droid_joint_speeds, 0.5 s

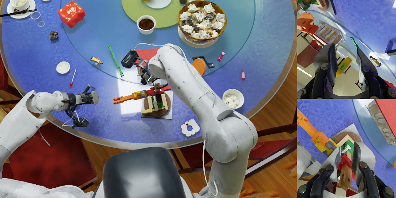R joints -128 93 120 -72 65 -23 54, 499 5 238, 21 31 -93, 84 -55 1, 19. L joints -13 -13 23 -106 135 -2 43, 441 234 149, 33 -66 -68, 15 74 -65, 34. Camera 58 -22 1139, 36 1 -93, 1 -100 -1

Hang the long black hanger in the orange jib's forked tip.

[0.00, 0.00, 0.00, 0.00, 0.00, 0.00, 0.00, 0.84, 0.12, -0.39, -0.24, 0.47, 0.45, 0.12, 0.59, 0.72]
